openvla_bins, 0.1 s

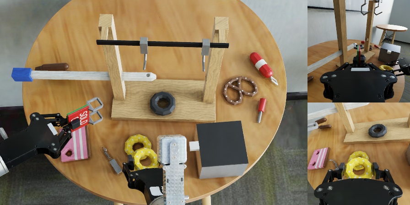R -14 116 864, -23 -46 86, 97 -1 25, 53. L -148 35 811, 82 -43 38, 57 71 -42, 6. Camera 877, -2 -45 -89

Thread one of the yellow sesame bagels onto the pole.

132 114 126 117 110 154 154 128 128 128 128 128 128 0
